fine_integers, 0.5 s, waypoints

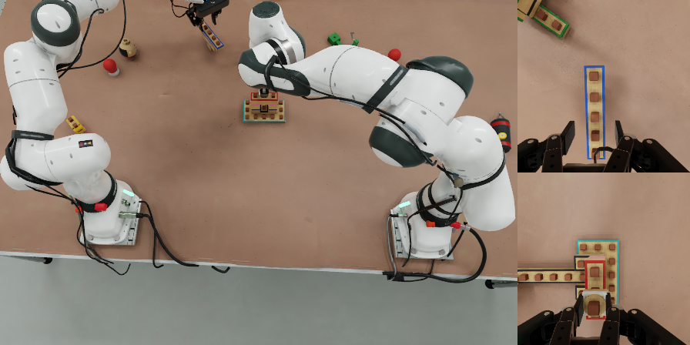R 372 17 146, -1 0 -100, -100 -5 1, 31. L 677 246 123, 0 0 -100, -59 81 0, 56. Camera -307 -3 1138, 36 2 -93, 5 -100 -1
37227,1696,14562,22728,-21592,-105,3081,67679,24562,12338,9717,-29864,-62,5554

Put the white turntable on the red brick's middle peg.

37388,1385,14431,22582,-21706,220,9,67719,24460,12310,9766,-29847,-1,5500
